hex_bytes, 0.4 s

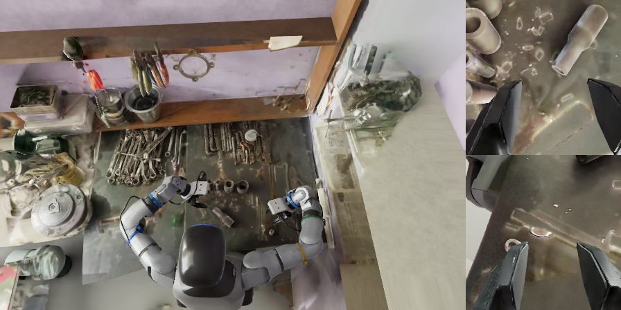R 172 1042 321, -59 77 -24, -38 1 93, 40. L -79 1031 385, 66 75 -7, -11 1 -99, 53. Camera 1119, 2 87 49, 100 -2 0

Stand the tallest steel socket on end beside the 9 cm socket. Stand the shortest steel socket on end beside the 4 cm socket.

7AA7707FF7C584F82C84585B8328A16B874A9A956F
